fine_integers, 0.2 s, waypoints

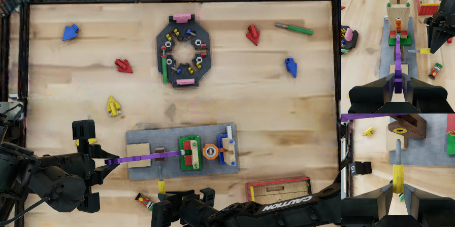R -158 38 73, 22 69 -69, 7 -71 -70, 15. L -65 144 159, 5 -65 -76, -100 -7 -1, 10. Camera 3 -4 870, 5 3 -100, 0 -100 -3
-15811,3753,7287,-23440,254,-2944,1527,-6479,14363,15927,18790,-17558,7076,996

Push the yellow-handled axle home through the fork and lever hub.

-15888,3790,7222,-23437,245,-2925,0,-6481,13763,15527,18622,-17603,7114,0
